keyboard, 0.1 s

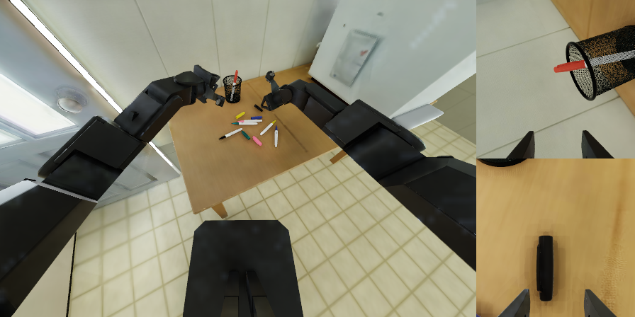R 132 424 544, -42 74 52, 78 0 62, 35. L -84 296 511, 51 29 81, -36 93 -11, 30. Base. Camera 470, 0 87 50, 100 0 0

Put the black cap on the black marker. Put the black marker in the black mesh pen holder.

L> a2 f6 s1 k5 q4 l5 z2
